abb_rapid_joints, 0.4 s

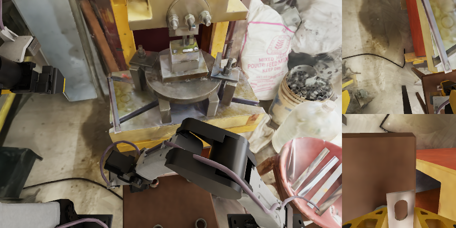R joints 69 128 70 -17 11 -31, 178 117 624, 26 19 -95, 95 12 28, 21. L joints 13 78 97 -84 7 12, 278 317 999, 44 -2 -90, -2 -100 2, 94. Camera -59 -19 1347, 58 2 -81, 0 -100 -2
T_ROB_R: MoveAbsJ [69.4,127.8,70.3,-16.6,10.6,-30.9], vmax, fine, tool0;
T_ROB_R: g_MoveTo 20.9;
T_ROB_L: MoveAbsJ [12.9,78.0,96.9,-83.6,7.4,12.5], vmax, fine, tool0;
T_ROB_L: g_MoveTo 93.9;

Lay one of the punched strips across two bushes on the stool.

T_ROB_R: MoveAbsJ [70.2,130.7,70.0,-16.2,11.3,-30.3], vmax, fine, tool0;
T_ROB_R: g_MoveTo 0.0;
T_ROB_L: g_MoveTo 94.0;
